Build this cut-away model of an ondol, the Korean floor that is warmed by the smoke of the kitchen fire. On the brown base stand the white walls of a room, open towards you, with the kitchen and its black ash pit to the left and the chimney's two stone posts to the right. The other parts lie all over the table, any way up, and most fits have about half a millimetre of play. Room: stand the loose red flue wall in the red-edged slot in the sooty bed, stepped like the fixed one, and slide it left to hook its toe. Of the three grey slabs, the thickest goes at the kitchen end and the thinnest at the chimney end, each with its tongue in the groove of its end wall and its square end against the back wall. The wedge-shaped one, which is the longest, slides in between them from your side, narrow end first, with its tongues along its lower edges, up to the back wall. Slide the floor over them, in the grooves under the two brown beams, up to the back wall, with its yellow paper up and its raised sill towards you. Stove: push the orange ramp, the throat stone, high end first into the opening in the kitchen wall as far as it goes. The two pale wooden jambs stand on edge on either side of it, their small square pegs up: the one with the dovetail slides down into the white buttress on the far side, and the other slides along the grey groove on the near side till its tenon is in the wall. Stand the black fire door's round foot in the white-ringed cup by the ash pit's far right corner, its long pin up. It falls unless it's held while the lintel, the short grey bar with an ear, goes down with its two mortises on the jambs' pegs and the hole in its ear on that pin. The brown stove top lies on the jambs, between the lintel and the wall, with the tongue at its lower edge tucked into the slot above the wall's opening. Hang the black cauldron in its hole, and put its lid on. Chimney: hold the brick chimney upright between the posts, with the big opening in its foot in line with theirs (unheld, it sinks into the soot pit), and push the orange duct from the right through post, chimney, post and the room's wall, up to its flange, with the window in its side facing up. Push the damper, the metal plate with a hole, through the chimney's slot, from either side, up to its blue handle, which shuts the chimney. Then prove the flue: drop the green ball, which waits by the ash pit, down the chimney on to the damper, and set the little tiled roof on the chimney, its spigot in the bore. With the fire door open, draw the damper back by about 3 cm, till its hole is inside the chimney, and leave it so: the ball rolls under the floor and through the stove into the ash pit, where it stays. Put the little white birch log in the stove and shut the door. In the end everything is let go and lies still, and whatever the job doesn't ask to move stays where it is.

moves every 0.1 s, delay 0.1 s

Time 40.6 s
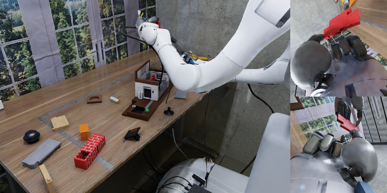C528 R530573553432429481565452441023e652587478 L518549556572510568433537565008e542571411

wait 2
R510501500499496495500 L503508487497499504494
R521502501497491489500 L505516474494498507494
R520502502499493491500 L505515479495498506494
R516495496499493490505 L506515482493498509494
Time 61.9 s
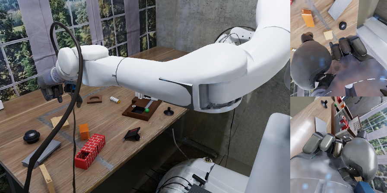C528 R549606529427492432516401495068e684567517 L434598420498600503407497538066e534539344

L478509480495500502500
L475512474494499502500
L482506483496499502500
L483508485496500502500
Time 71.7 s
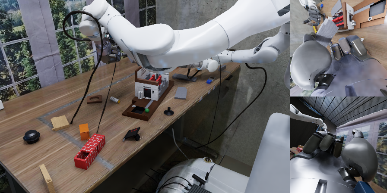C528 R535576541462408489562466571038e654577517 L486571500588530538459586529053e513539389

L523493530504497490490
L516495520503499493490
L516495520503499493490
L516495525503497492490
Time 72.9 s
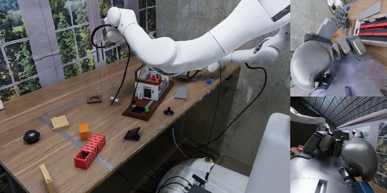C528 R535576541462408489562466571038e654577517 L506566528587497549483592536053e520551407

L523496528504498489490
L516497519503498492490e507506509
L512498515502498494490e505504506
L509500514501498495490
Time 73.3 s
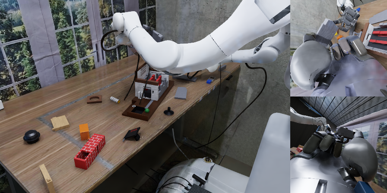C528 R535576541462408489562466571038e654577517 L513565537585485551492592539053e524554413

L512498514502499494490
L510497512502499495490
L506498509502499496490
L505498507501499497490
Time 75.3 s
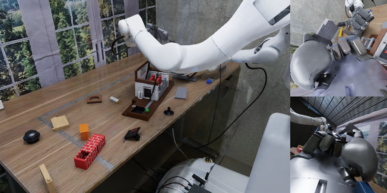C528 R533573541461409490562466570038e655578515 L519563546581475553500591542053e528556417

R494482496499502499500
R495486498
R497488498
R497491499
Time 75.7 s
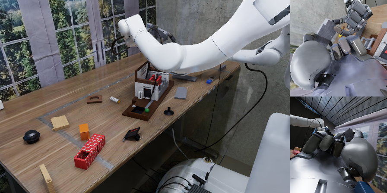C528 R531566540460409491563466570038e656579512 L519563546581475553500591542053e528556417

R497492498
R499495499501500500469
R500498500501500500469
R500501500500500500491
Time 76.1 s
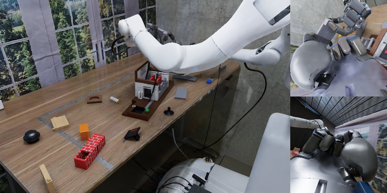C528 R530564539460409491563466570018e655580512 L519563545581475553501591542053e528556417

R500501500500500500491
R500501500500500499491
hold
hold
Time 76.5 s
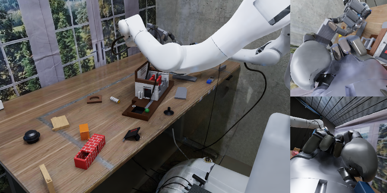C528 R530564539460409491563466570018e655580512 L519563545581475553500591543053e528556417

hold
hold
L500500500500500500520
L500500500500500500520
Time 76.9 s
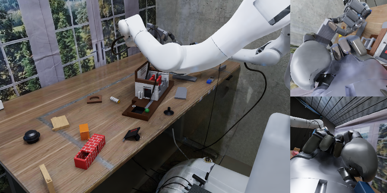C528 R530564539460409491563466570018e655580512 L519563545581475553500591543056e528556417

L500500500500500500511
hold
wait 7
L497501499
L495502497
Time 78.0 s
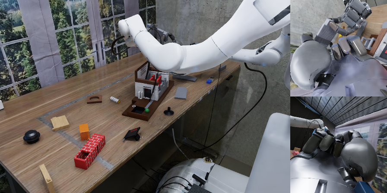C528 R530564539459409491563465570018e656580512 L519563545581474553501590543067e527555417

L490504494
L488506493
L490505495
L492504496
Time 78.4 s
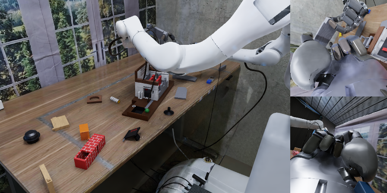C528 R530564539459409491563465570018e656580512 L516564543581474553501590543067e526555416

L493504496
L492505495
L493504495
L493504496
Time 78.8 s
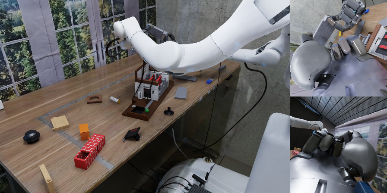C528 R530564539460409491563465570018e656580512 L513565542581474553501590543067e525554415

L493504496
L495504497e495495496
L497503499e496496497
L498503500
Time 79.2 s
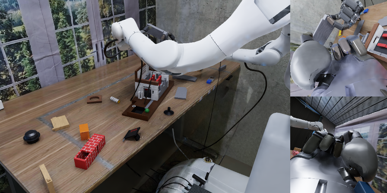C528 R530564539460409491563465570018e656580512 L512565541581474553501590543067e524553414

L499502500
L499502500
L499502500
L499502500
L499502500
L499502500
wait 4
L491499490501497507500
L483498480502493514500
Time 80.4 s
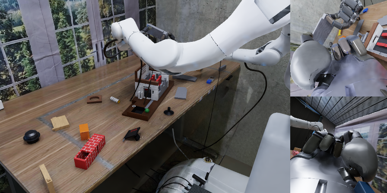C528 R530564539460409491563465570018e656580512 L510566540581478554497590543067e524554410

L486498473503492517500
L495499472503492517500
L503502471503492517500
L506504470503492516500
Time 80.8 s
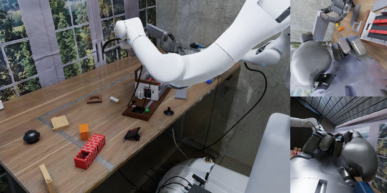C528 R530564539460409491563465570018e656580512 L506565530577496564468584544067e528561397

L509507468502493516500
L511509468502492516500
R508500487 L511509472502493514500
R516501475 L513510475502495511500
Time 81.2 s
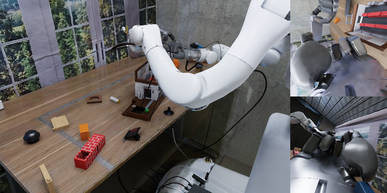C528 R531564538460409490563465569018e658580510 L508567518568510572445573542067e536568382

R520504467 L511510477501495510500
R520505466503500497490 L511511477501495510500
R519503466507500494490 L511511477501495511500
R519502468508500493490 L511512478501495511500
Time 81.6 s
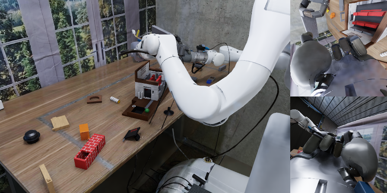C528 R538565525456411486561459568018e668581503 L510570510560519578431561538067e545571369

R518504467509500491490 L513515475501494511500
R516506465511500490490 L515518472502494513500
R512504474508500493490 L513516479501496509500
R509505476509499492490 L514519478500495509500
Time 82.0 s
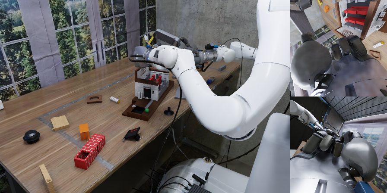C528 R543566512446420474555444561018e679579497 L514576501550527583419548533067e555571356

R507509473512499489490 L513519473501493513500
R506505480508500493490 L514518480501496507500
R504505481507500493490 L515522480500496507500
R501511479510500490490 L512522475501494513500
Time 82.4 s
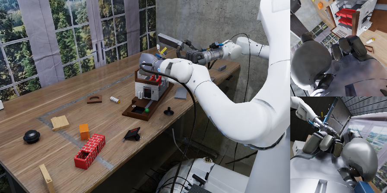C528 R545569504437432464547429552018e684577495 L516580493537532587409531527067e564569347

R501506482508499493490 L513522481500496508500
R499507483508499493490 L513526480500496507500
R496513482511500491490 L510524476501494512500
R497509484508499493490 L511525481500496507500
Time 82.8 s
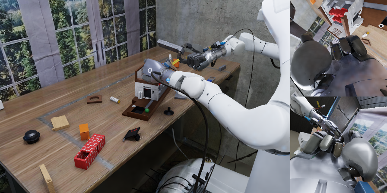C528 R544574498429446455537417541018e686576495 L519587484523535591403513520067e571567341

R495509485507499493490e499499508 L511527481500496507500
R491514486510499491490 L508525476501494512500
R492510487508499494490 L508526479500495508500
R489512488509499493490 L506517490
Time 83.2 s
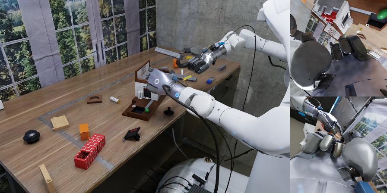C528 R541579493425459448527409532018e684576498 L522596476512536592401500513067e575566339

R485519487512499489490 L502505498
R480522487514499489490
R477522489513498490490
R484513492508498494490
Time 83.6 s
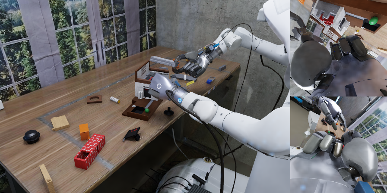C528 R535589490420483443511402514018e676579502 L523597476512537592401500513067e577566338

R484515495507499495490
R483523496508499493490
R483523496508499493490e476500516
R486518496504499496490e485498514
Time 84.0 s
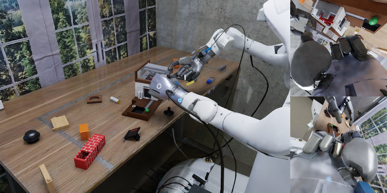C528 R529597489420496441502400504018e668580505 L523597476512537592401500513067e577566338

R490517498
R493516499
R495512500
R496509499
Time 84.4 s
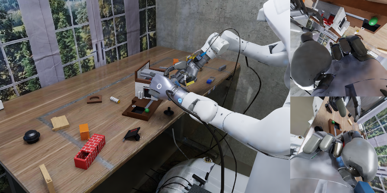C528 R526603489420498440501400502018e665580508 L523597475512537592401500513067e577566338

R497508499
R498507499e500498504
R498507499e501498504
R499508499
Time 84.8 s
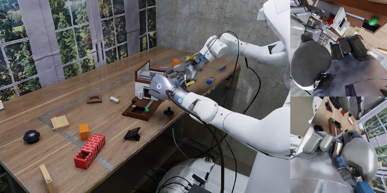C528 R525605489420498440501400502018e664580508 L523597476512537592401500513067e577566338

R499508499
R500505500
R500502500
hold
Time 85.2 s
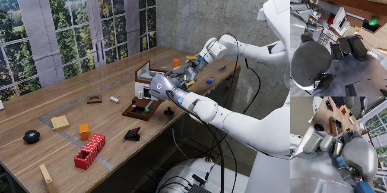C528 R525607489420498440501400502018e664580509 L523597476512537592401500513067e577566338

hold
R500504499501500498490
R501506499501499497490
R500506498
R500506499
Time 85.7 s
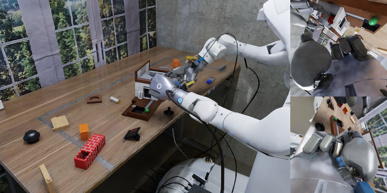C528 R525609489420500440498400501018e664580509 L523597476512537592401500513067e577566338

R500507499
R501507499
R501507499
R501507500
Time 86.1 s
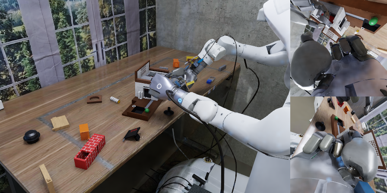C528 R525611489420500439499400501018e663580509 L523597476512537592401500513067e577566338

R500506497
R500504495
R499501493
R499501493
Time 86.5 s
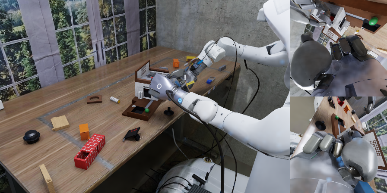C528 R524612488420500440499400501018e663580509 L523597476512537592401500513067e577566338

R496502495e496500503
R494502497
R496502498
R498501499
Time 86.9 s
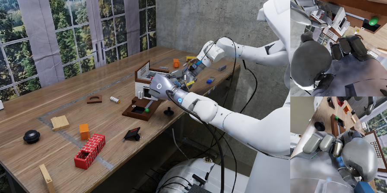C528 R523612487420501439499400501018e662580510 L523597476512537592401500513067e577566338

R499501499
R499502499
R499502499
R499501499
R499501499
R499502499
R499502499
R499501499
R499501499
R499502499
R499502499
R499501499
R499501499499498500490
R499502499499497500490
R499502499500496500490
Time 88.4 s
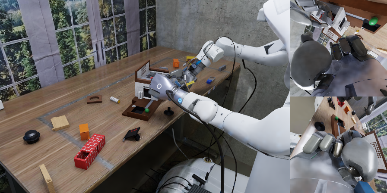C528 R523612487422500438499400501018e661579511 L523597476512537592401500513067e577566338

R499501499500496500490
hold
hold
hold
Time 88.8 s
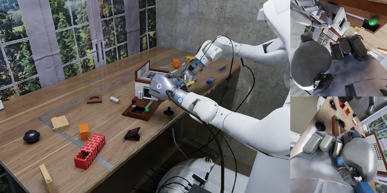C528 R523612487424500435499400501018e660579513 L523597476512537592401500513067e577566338

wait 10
R500501499
R500501500501500500490
R500501500501500500520
R500501500500500500520
R500501500500501500512
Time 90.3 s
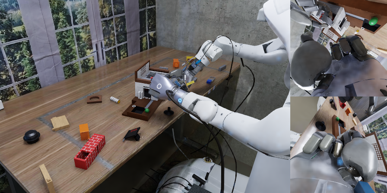C528 R523612487424501435499400500031e660579513 L523597476512537592401500513067e577566338

R500502500
R499503500
R499503501
R500503501
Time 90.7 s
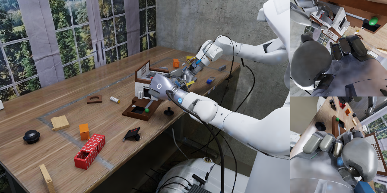C528 R523611487424500435499400500033e661578513 L523597476512537592401500513068e577566338

R500503501
R499503501
R499503501
R500503501
R500503501
R499503501
R499503501
R500503501
R500503501
R499503501
R499503501
R500503501
R500503501
R502503501
R505503501
R512503502
R516503502
R521502502
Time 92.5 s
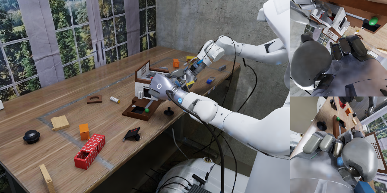C528 R526612488424501435499400500033e665578513 L523597476512537592401500513068e577566338

R524502502
R522500502505495501500
R519498501511489504500
R515496503514487505500
